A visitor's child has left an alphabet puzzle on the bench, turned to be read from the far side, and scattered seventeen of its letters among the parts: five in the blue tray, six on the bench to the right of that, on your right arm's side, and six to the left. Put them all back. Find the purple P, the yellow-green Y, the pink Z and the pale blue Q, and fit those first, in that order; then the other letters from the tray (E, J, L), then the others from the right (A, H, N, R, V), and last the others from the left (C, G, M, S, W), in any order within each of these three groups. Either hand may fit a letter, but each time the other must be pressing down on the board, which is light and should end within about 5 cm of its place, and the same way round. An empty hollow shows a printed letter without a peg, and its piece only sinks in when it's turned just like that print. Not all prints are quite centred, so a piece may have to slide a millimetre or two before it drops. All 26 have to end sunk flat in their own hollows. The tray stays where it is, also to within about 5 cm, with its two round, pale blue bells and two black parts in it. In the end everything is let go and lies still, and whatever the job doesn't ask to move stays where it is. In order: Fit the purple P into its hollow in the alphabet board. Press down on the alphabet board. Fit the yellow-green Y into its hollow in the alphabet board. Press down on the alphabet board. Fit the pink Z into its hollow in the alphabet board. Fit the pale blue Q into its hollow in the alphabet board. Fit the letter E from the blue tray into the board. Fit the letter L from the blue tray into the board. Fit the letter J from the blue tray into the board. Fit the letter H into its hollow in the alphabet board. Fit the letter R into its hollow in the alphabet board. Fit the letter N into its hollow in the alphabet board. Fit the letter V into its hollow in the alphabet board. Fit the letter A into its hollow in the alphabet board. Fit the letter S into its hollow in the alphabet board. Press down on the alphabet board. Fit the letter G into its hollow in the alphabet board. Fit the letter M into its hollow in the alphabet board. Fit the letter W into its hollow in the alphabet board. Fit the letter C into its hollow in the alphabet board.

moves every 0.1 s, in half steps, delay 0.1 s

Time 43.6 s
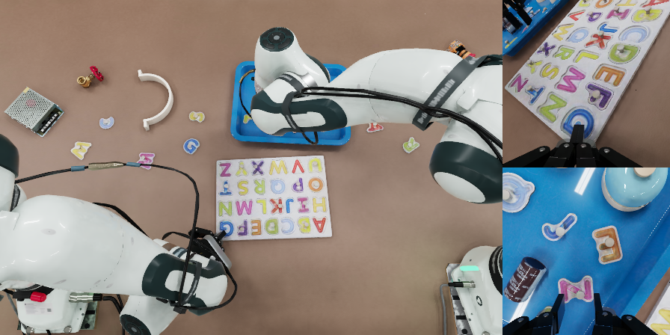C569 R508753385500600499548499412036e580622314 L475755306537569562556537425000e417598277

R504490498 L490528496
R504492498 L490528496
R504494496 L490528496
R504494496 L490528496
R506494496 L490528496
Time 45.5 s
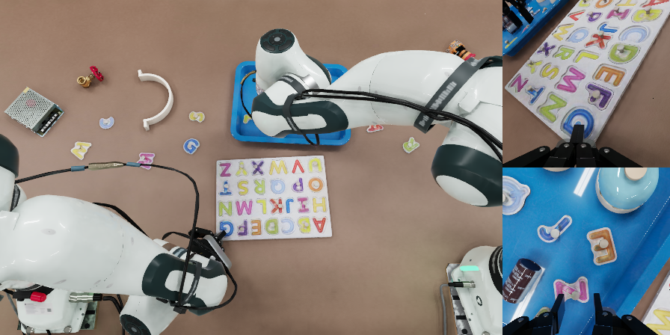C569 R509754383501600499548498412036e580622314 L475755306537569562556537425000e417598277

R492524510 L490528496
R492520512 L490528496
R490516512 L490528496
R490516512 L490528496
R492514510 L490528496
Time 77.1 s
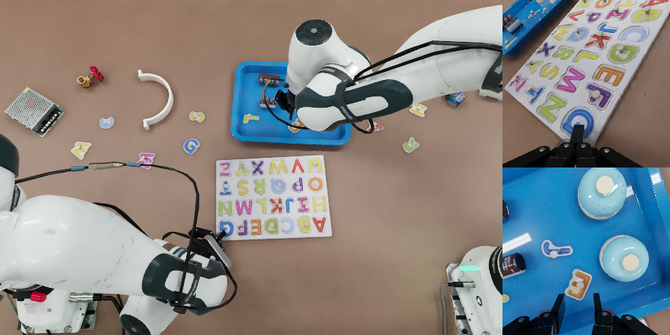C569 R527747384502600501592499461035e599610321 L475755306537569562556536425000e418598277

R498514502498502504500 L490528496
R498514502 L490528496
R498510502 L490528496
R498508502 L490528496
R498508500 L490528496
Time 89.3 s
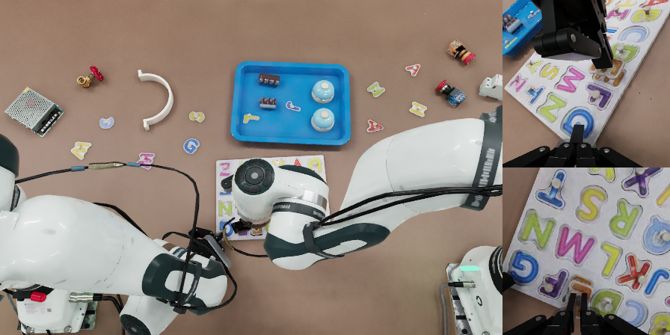C569 R498752311500600500589500546009e585608293 L475755306537569562556536425000e418598277

L490528496
L490528496
L490528496
L490528496
L490528496
R500508502500504500492 L490528496
R500514502500506500492 L490528496
R500518502500506500492 L490528496
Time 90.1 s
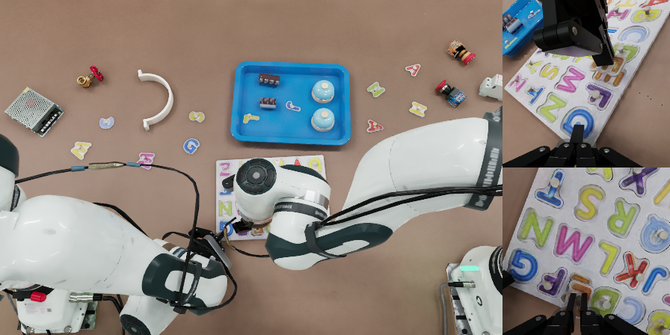C569 R498752311500600500589500546009e585607292 L475755306537569562556536425000e418598277

R500522500 L490528496
R498524500 L490528496
R496524500 L490528496
R494524500 L490528496
R490526500 L490528496
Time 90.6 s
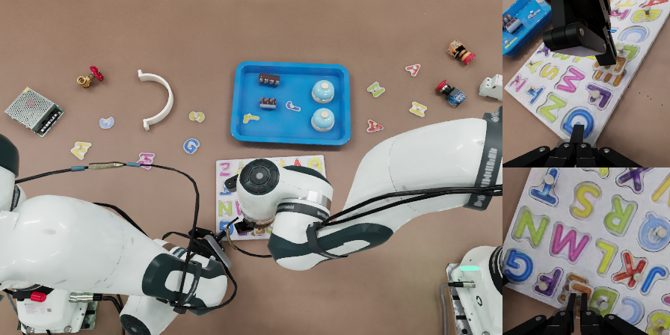C569 R499753311500600500589500545009e585608293 L475755306537569562556536425000e418598277

R490524502 L490528496
R488524502 L490528496
R486524502 L490528496
R486524502 L490528496
R484524502 L490528496
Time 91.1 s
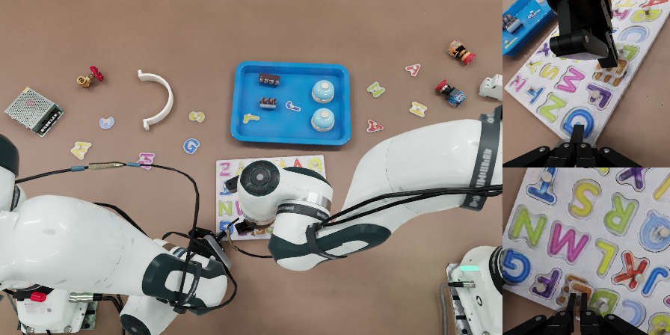C569 R499755311500600500589500545009e584608293 L475755306537569562556536425000e418598277

R482522502 L490528496
R480520502 L490528496
R480518504 L490528496
R478518504 L490528496
R478520504 L490528496
R478520504 L490528496
R480518504 L490528496
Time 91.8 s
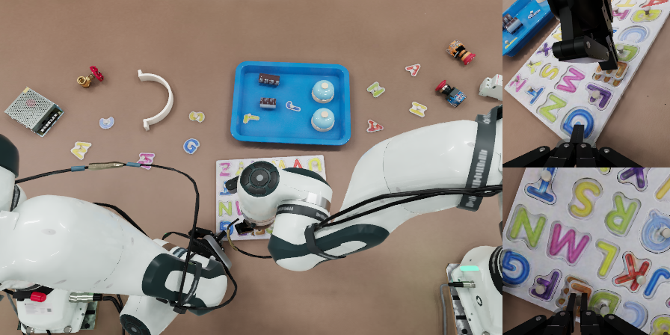C569 R499756311500600500589500545009e584609293 L475755306537569562556536425000e418598277

R480518502 L490528496
R480516502 L490528496
R482516502 L490528496
R484516502 L490528496
R488512502 L490528496
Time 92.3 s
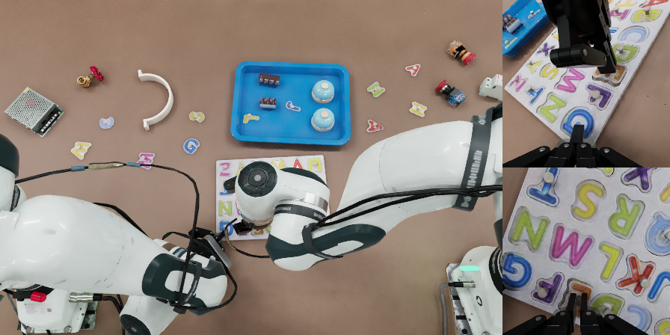C569 R497756311499600500589501545009e583610293 L475755306537569562556536425000e418598277

R496512500 L490528496
R496506500 L490528496
R496506500 L490528496
R496506500 L490528496
R496506500 L490528496
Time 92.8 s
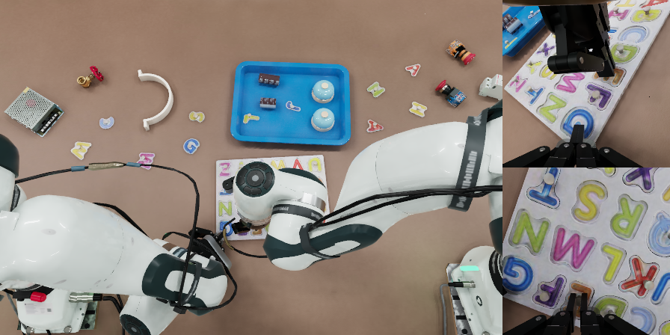C569 R497757311500600500590500543008e582611293 L475755306537569562556536425000e418598277

R496506500 L490528496
R496506500 L490528496
R496506500 L490528496
R496506500 L490528496
R496506500 L490528496
R496506500 L490528496
R498500500 L490528496
R500496500 L490528496
R500494500500500498517 L490528496
R500492500500500498517 L490528496
R500480500500500498517 L490528496
R502470500500500498507 L490528496
R508450498 L490528496
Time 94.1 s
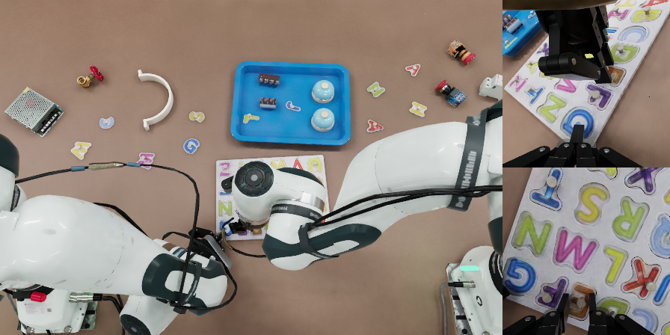C569 R496756312499600500590501543025e582610293 L475755306537569562556536425000e418598277

R512434498 L490528496
R516418506500494496500 L490528496
R518406512500486498500 L490528496
R519412536500474498500 L490528496
R521424560500462498500 L490528496
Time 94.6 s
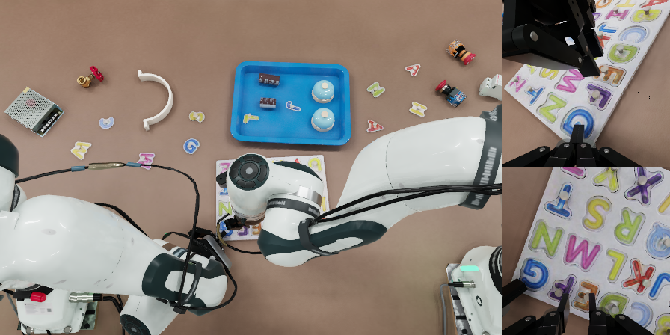C569 R494747313499600500589501546025e585608294 L475755306537569562556536425000e418598277

R521442580500454496511 L490528496
R519458588500450496511 L490528496
R515470588500448496511 L490528496
R511476586500448496500 L490528496
R507484586502448496500 L490528496
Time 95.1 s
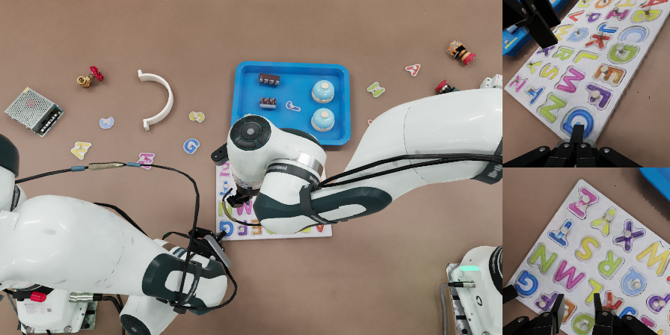C569 R495740331498600500572502570036e588607299 L475755306537569562556536425000e418598277

R505490586502448496500 L490528496
R503494588502448496500 L490528496
R504496590502446494500 L490528496
R504496592502446494500 L490528496
R502494594504446494500 L490528496
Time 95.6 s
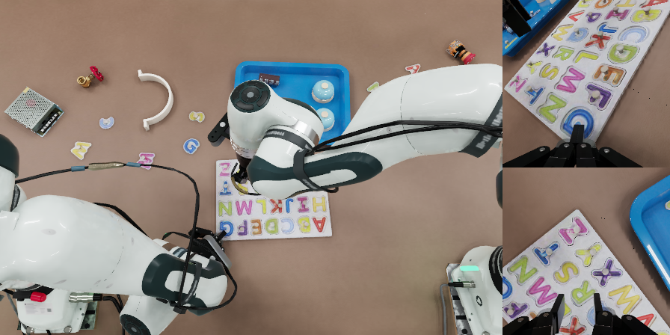C569 R494740347498600499549502587036e588610306 L475755306537569562556536425000e418598277

R502494594504446496500 L490528496
R502494594504448496500 L490528496
R502494594502448496500 L490528496
R502492594502448494500 L490528496
R500492594502446494500 L490528496
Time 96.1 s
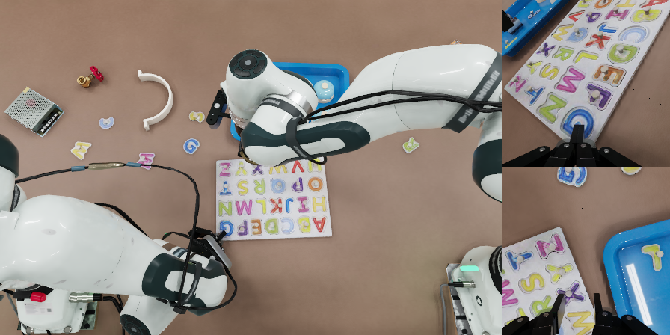C569 R494740363498600499525502597036e586615313 L475755306537569562556536425000e418598277

R500492596502446494500 L490528496
R500494596504446496500 L490528496
R500494596504448496500 L490528496
R500500596504448496500 L490528496
R500504594502448494500 L490528496
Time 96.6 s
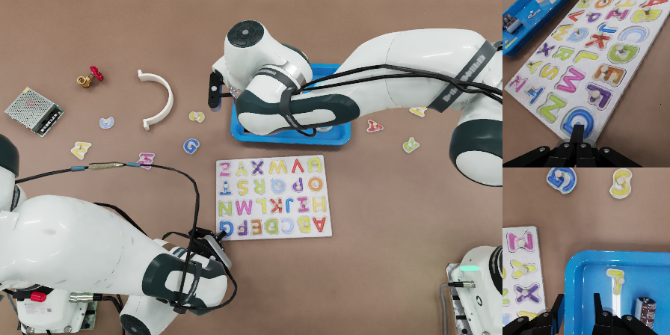C569 R493740380498600499496501600036e585622321 L475755306537569562556536425000e418598277

R499502568502460494500 L490528496
R499516556502466494500 L490528496
R501524544502472496500 L490528496
R503528538502472496500 L490528496
R506518528502478496500 L490528496
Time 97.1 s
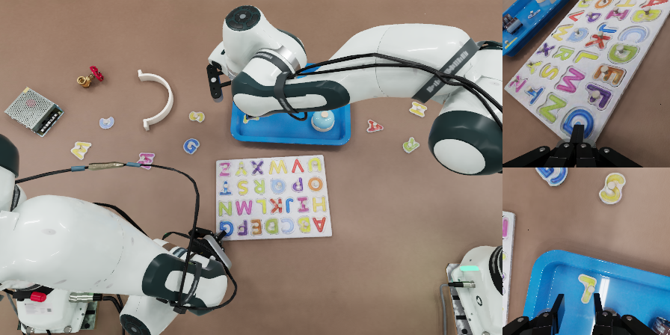C569 R492745389498600499478501598036e583630327 L475755306537569562556536425000e418598277

R506514522504482496500 L490528496
R506510516504484496500 L490528496
R506508512504484496500 L490528496
R506508512504484496500 L490528496
R506504514504486498500 L490528496
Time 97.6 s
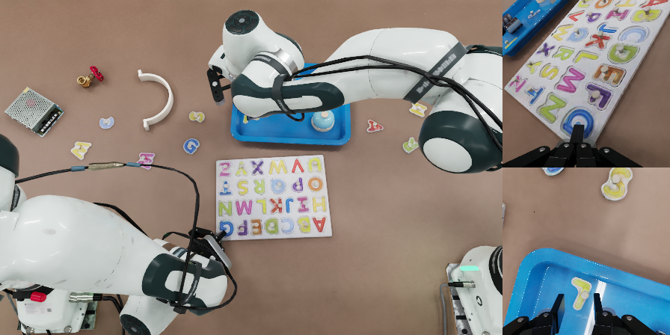C569 R492751391499600498472502596036e582635328 L475755306537569562556536425000e418598277

R506504514504488498500 L490528496
R504504514504490498500 L490528496
R504506514504490498500 L490528496
R502504514504490498500 L490528496
R502498514506490500500 L490528496
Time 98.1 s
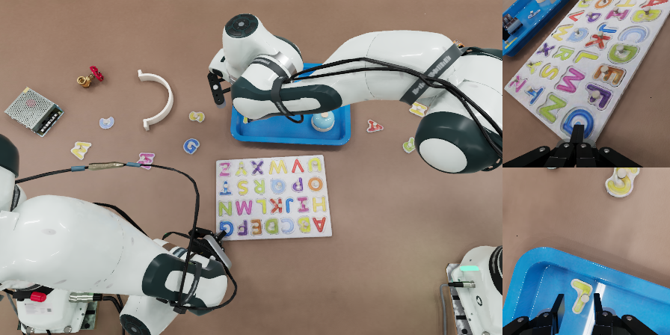C569 R492754391500600498471502596036e581637329 L475755306537569562556536425000e418598277

R502494514506492500500 L490528496
R504488512506492500500 L490528496
R506488512504492498500 L490528496
R506488512504492498500 L490528496
R506488508504492498500 L490528496
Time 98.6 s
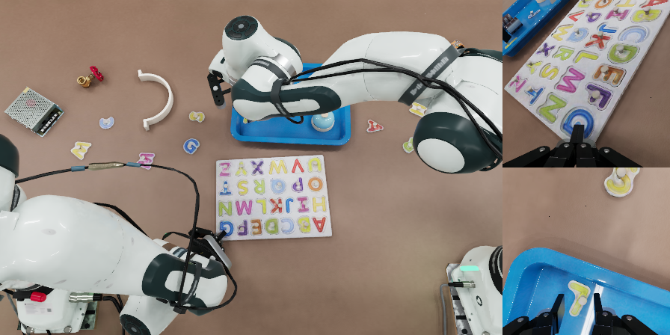C569 R492754392500600499470501595036e581637329 L475755306537569562556536425000e418598277

R504490504 L490528496
R504492500 L490528496
R504492498 L490528496
R504494498 L490528496
R504494498 L490528496
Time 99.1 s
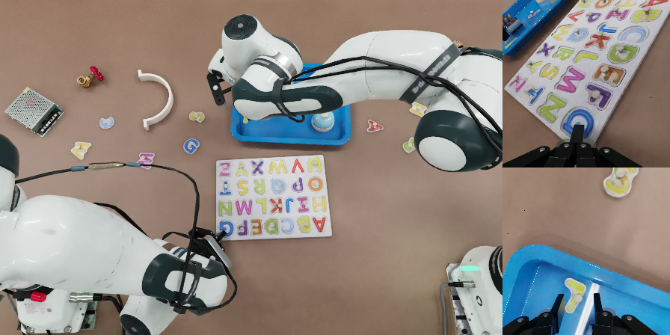C569 R492753393500600501467499594036e582637330 L475755306537569562556536425000e418598277

R506496496 L490528496
R506498496 L490528496
R506500496 L490528496
R506500496 L490528496
R506500496 L490528496
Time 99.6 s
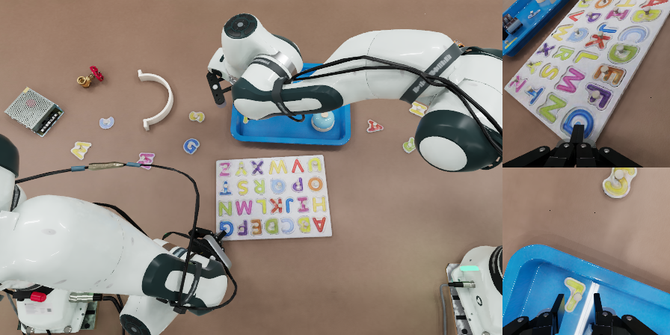C569 R492752393500600500467500594036e582637330 L475755306537569562556536425000e418598277

R504500496 L490528496
R504500498 L490528496
L490528496
L490528496
L490528496
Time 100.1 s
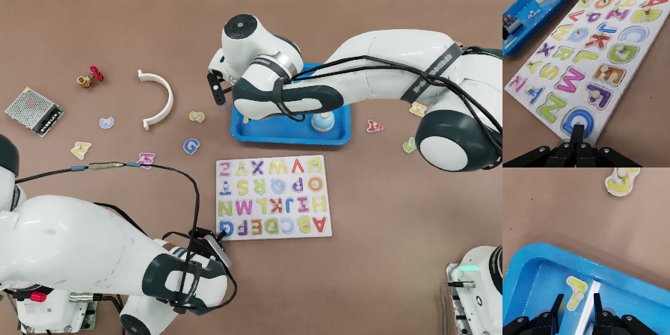C569 R493752392501600500467500594036e582636330 L475755306537569562556536425000e418598277

L490528496
L490528496
R502512502 L490528496
R506524502 L490528496
R504528502 L490528496
R500530504 L490528496
R494524506 L490528496
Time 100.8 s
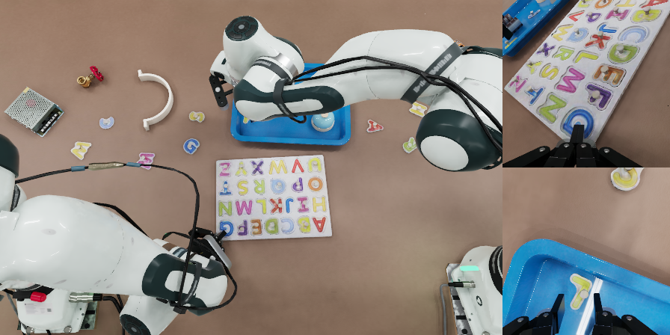C569 R495754391502600499467502594036e582636330 L475755306537569562556536425000e418598277

R490518510 L490528496
R488516512 L490528496
R486516512 L490528496
R486516512 L490528496
R486516512 L490528496
R488514510 L490528496
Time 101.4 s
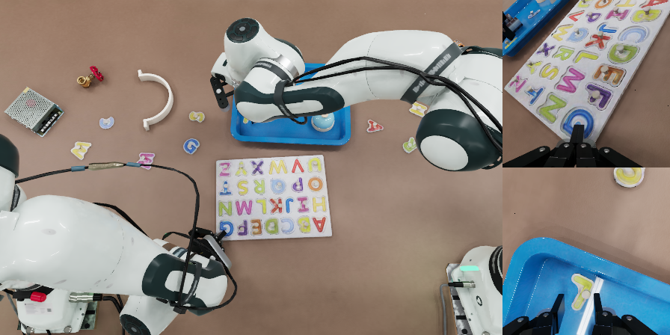C569 R495755391501600499467501594036e582637330 L475755306537569562556536425000e418598277

R492512508 L490528496
R492506506 L490528496
R494500504 L490528496
R494498504 L490528496
R496496502 L490528496
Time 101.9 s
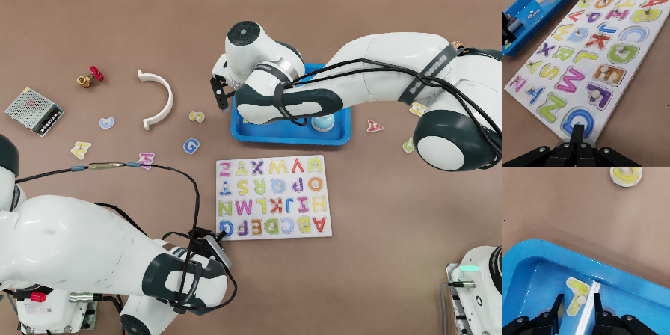C569 R494757392500600500467500594036e581638330 L475755306537569562556536425000e418598277

R498498500500500500464 L490528496
R500500498498500500464 L490528496
R500500498498500500465 L490528496
R502500496498500500481 L490528496
R502476496498500500492 L490528496
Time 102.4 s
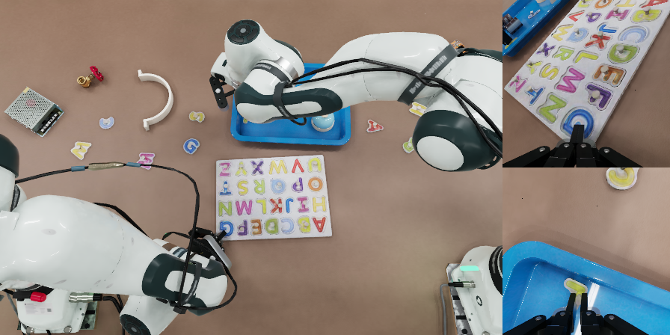C569 R493757393500600501467499594009e582638330 L475755306537569562556536425000e418598277

R502452496498500500492 L490528496
R504426488498508500492 L490528496
R508404480498516498492 L490528496
R513402452496530498492 L490528496
R519410428496542498492 L490528496
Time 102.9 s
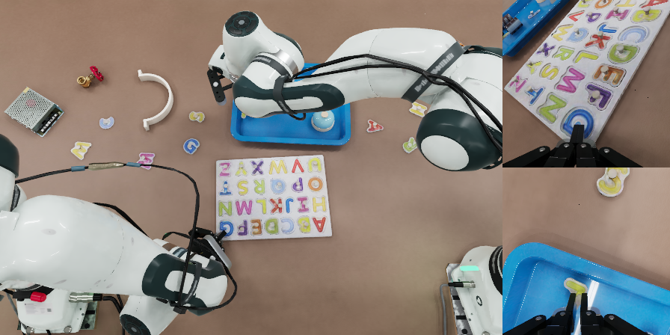C569 R492747394500600502472498596009e582634328 L475755306537569562556536425000e418598277

R526436400496550500492 L490528496
R534460383494554500492 L490528496
R540476377494556500492 L490528496
R542484381496556502492 L490528496
R542488385496558502492 L490528496
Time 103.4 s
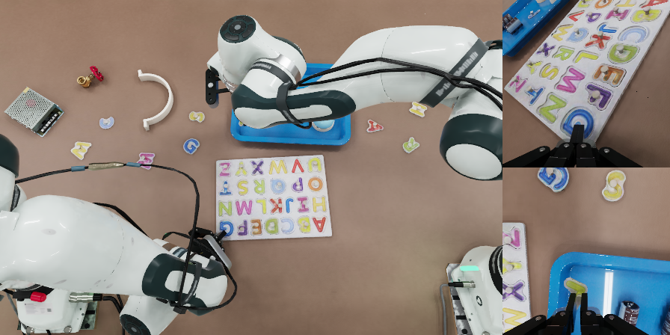C569 R493741376501600501504499600009e585622320 L475755306537569562556536425000e418598277

R542488387498558502492 L490528496
R542486389498558502492 L490528496
R540484389498558504492 L490528496
R540484389498558504492 L490528496
R540484389498558504492 L490528496
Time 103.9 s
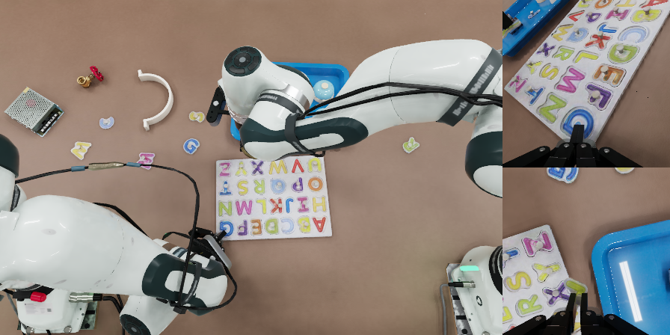C569 R496741358502600501536498593009e587614312 L475755306537569562556536425000e418598277

R542484389498558504492 L490528496
R542484389498558504492 L490528496
R542486391498558504492 L490528496
R542486391498558504492 L490528496
R540494395496558504492 L490528496
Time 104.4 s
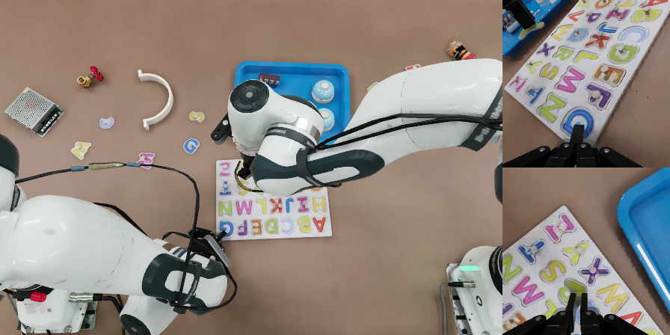C569 R498741342502600502561497579009e589608304 L475755306537569562556536425000e418598277

R540502397496558504492 L490528496
R535502427498542504492 L490528496
R533518445498536504492 L490528496
R529526460498532504492 L490528496
R527534466498530504492 L490528496
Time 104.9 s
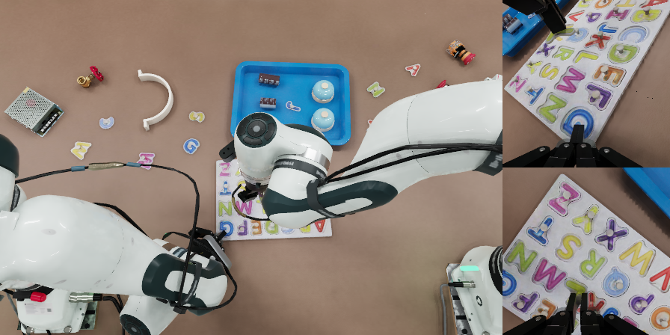C569 R501744329502600502578498563009e590606299 L475755306537569562556536425000e418598277

R524524474496524504492 L490528496
R518526480496520504492 L490528496
R512526486496518504492 L490528496
R510528490498518504492 L490528496
R510528488498516502492 L490528496
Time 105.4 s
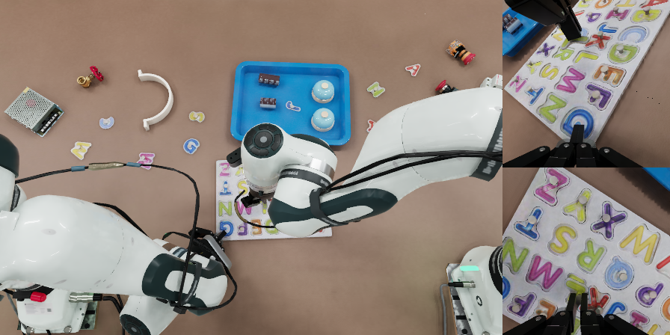C569 R503749327501600501583498556009e588606298 L475755306537569562556536425000e418598277

R510524488498514502492 L490528496
R510520488498512502492 L490528496
R508518490498512504492 L490528496
R508518492498510504492 L490528496
R508516492498510502492 L490528496
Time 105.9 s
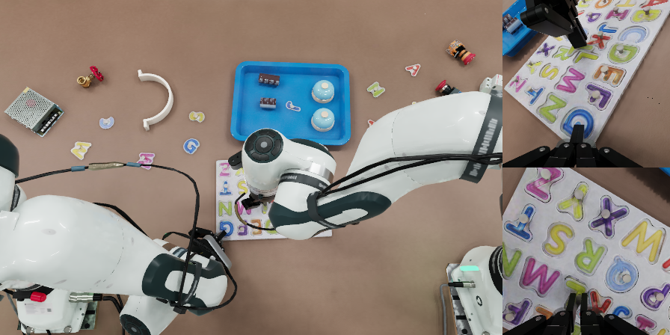C569 R503753327501600502584498554009e586608299 L475755306537569562556536425000e418598277

R508512490496510502492 L490528496
R508506490496510502492 L490528496
R506502492498510504492 L490528496
R504500492498508504492 L490528496
R506500492498508504492 L490528496
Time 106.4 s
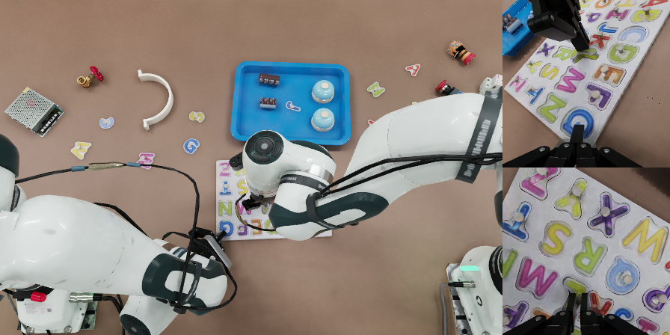C569 R503754327501600501585499553009e586609299 L475755306537569562556536425000e418598277

R508500492498508502492 L490528496
R510500494 L490528496
R508498496 L490528496
R506494496 L490528496
R504492498 L490528496
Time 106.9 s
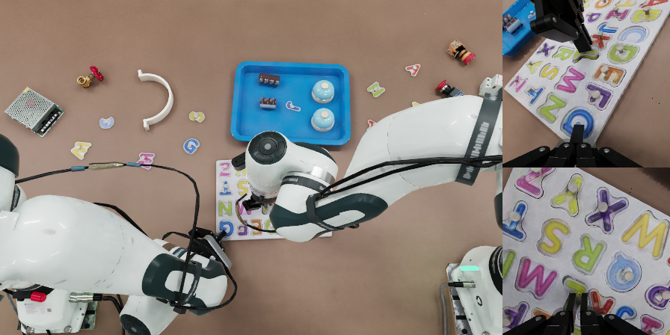C569 R504756326500600500586500550009e586609299 L475755306537569562556536425000e418598277

R502492498 L490528496
R502492500 L490528496
R502492500 L490528496
R502496500 L490528496
L490528496
